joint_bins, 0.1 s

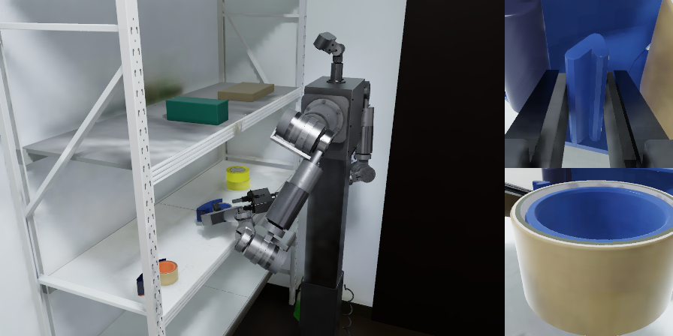R joints 87 -98 -119 -78 2 -3 -10, 390 51 84, 85 50 -14, 50 -86 0, 80. L joints 66 59 -10 -95 45 31 -89, 463 146 61, 74 -54 -41, -59 -81 1, 11. Camera -332 1656 900, 35 -87 -34, -93 -37 0

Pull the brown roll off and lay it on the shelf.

130 127 128 131 128 127 128 255 128 128 128 128 128 128 128 0
